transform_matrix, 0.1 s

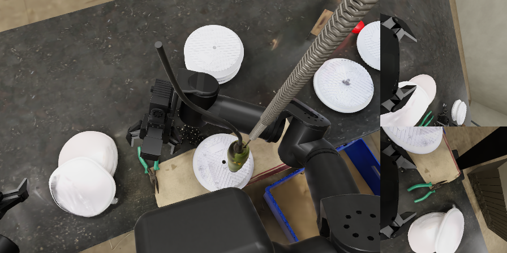R 340 59 59, -33 30 -89, 42 89 15, 107. L 359 428 129, 74 -33 -59, -40 -92 2, 107. Camera 132 2 953, 26 -7 -96, -27 -96 0
right matrix: -0.843 0.424 -0.331 0.340 0.331 0.894 0.303 0.059 0.424 0.146 -0.894 0.059; gripper: 0.107
left matrix: 0.544 -0.395 0.740 0.359 -0.219 -0.918 -0.329 0.428 0.810 0.017 -0.586 0.129; gripper: 0.107

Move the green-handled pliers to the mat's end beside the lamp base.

right matrix: -0.875 0.363 -0.319 0.338 0.302 0.926 0.226 0.050 0.378 0.102 -0.920 0.048
